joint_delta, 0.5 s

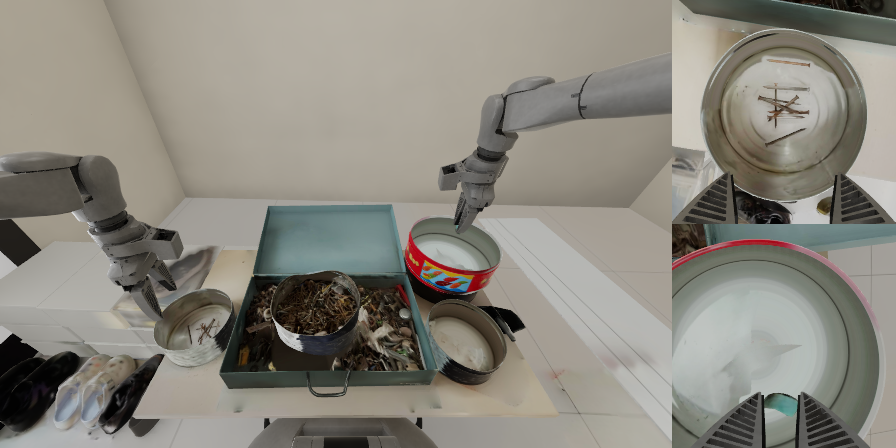R joints 67 -42 -135 -78 33 -30 59, 633 -350 236, 17 -9 -98, 98 -10 18, 26. L joints -67 88 131 -112 -4 33 -74, 419 445 162, 0 0 -100, -99 -17 0, 77. Base. Camera 45 24 682, 80 0 -60, 0 -100 0

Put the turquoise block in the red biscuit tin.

R412514508537504514426497 L500500500500500500500501 B500500500
